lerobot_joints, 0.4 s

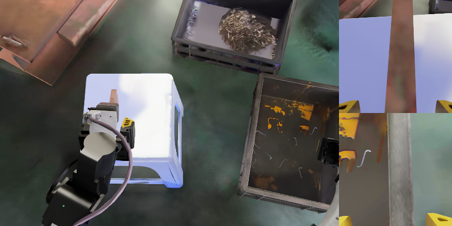R joints -41 77 50 -35 -14 -27, 267 -409 112, 51 -12 -85, -20 -98 2, 51. L joints -25 51 57 -39 -18 -11, 281 157 288, 86 -6 -51, -7 -100 0, 53. Camera 9 5 1102, 34 3 -94, 1 -100 -3
{"right_j1.pos": -41.3, "right_j2.pos": 77.0, "right_j3.pos": 49.9, "right_j4.pos": -34.7, "right_j5.pos": -13.9, "right_j6.pos": -26.6, "right_grip.pos": 54, "left_j1.pos": -25.0, "left_j2.pos": 50.5, "left_j3.pos": 57.0, "left_j4.pos": -38.8, "left_j5.pos": -17.8, "left_j6.pos": -11.3, "left_grip.pos": 56}

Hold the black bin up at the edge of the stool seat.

{"right_j1.pos": -41.8, "right_j2.pos": 78.6, "right_j3.pos": 47.1, "right_j4.pos": -34.9, "right_j5.pos": -14.1, "right_j6.pos": -28.2, "right_grip.pos": 60, "left_j1.pos": -25.6, "left_j2.pos": 51.9, "left_j3.pos": 56.8, "left_j4.pos": -39.6, "left_j5.pos": -16.9, "left_j6.pos": -11.6, "left_grip.pos": 60}
